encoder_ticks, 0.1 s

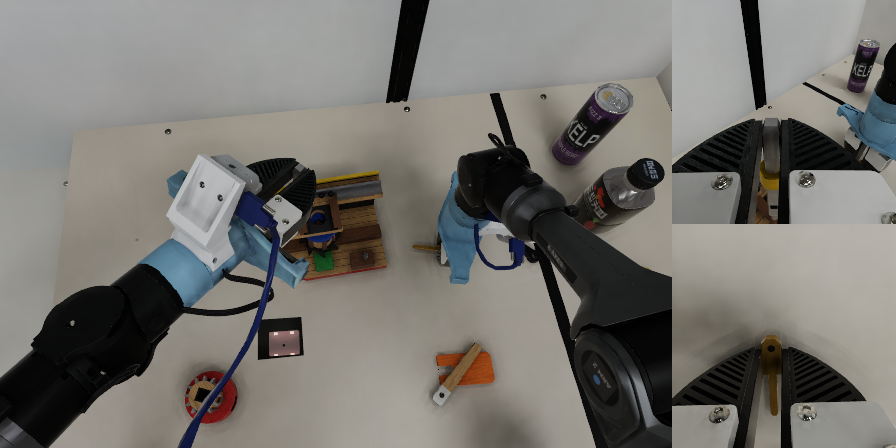R joints 7 110 -71 1 55 110, 351 -237 13, 1 0 -100, -98 22 -1, 13. L joints -39 84 -58 73 -6 -70, 366 -22 264, 69 -65 -31, -69 -72 -2, 12. Camera 121 -39 710, 38 -4 -92, -11 -99 0
2125,3298,1238,2057,2677,3294,13,1603,3001,1385,2874,1983,1254,12

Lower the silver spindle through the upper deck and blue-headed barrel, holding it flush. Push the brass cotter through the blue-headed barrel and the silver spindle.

2130,3299,1234,2056,2687,3305,0,1624,3038,1351,2788,1921,1346,0
